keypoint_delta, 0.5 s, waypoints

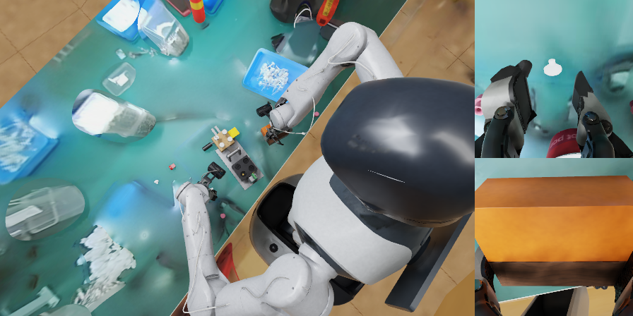R 189 1157 353, 0 100 1, 87 0 49, 113. L -106 1132 94, 16 97 20, 79 0 -61, 35. Camera 1179, 1 98 20, 100 -1 0

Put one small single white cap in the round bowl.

R506477491502498520473499519 L501521499496501506501501497
